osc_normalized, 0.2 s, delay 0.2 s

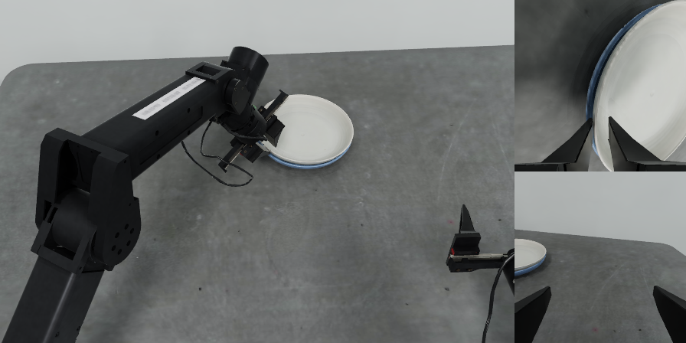R 243 -328 157, 98 -15 -12, -14 -98 13, 90. L 495 -49 43, 28 -41 -87, 49 -71 50, 13. Camera -33 28 615, 63 -6 -77, -10 -100 0

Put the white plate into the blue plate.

[0.000, 0.000, 0.000, 0.000, 0.000, 0.000, -1.00, -0.024, 0.027, 0.045, -0.029, -0.017, -0.001, 0.48]
